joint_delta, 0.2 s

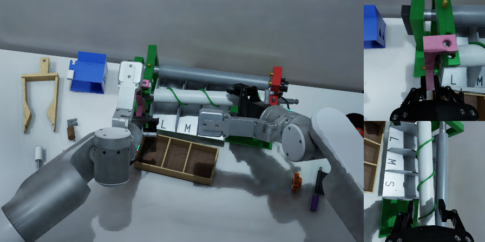R joints 70 26 -70 -68 -4 13 41, 653 -33 150, 58 50 -65, 70 10 70, 41. L joints -55 29 60 -80 -95 31 56, 634 157 79, 71 2 -71, 7 -100 5, 12. Camera 103 -15 1043, 48 8 -87, 15 -99 0

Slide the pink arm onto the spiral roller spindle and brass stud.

R500500500500500500500499 L498490500505500500504488
